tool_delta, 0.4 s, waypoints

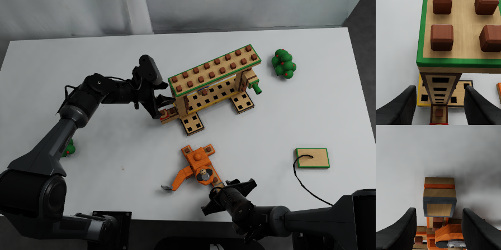R 40 820 119, -23 87 44, -88 1 -47, 45. L -112 675 370, 65 70 28, 40 0 -92, 46. Camera 869, -7 93 37, 100 8 0

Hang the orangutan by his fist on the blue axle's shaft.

R496500537500499501501 L500500500500500500499
